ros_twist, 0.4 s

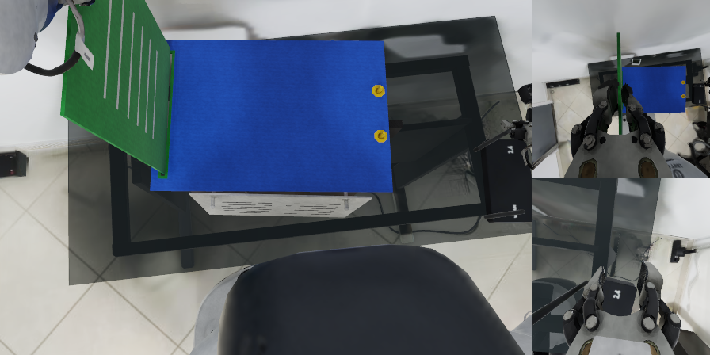R 465 -632 71, 59 4 -80, 14 -99 6, 59. L 500 179 683, 67 -7 -74, -11 -99 -1, 4. Camera 185 28 1056, 20 -2 -98, -11 -99 0

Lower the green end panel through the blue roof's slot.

right_twist: {linear: {x: 0.000, y: 0.000, z: 0.000}, angular: {x: 0.00, y: 0.00, z: 0.00}}
right_gripper: {position: 0.060}
left_twist: {linear: {x: -0.012, y: 0.001, z: -0.015}, angular: {x: 0.00, y: 0.00, z: 0.00}}
left_gripper: {position: 0.000}
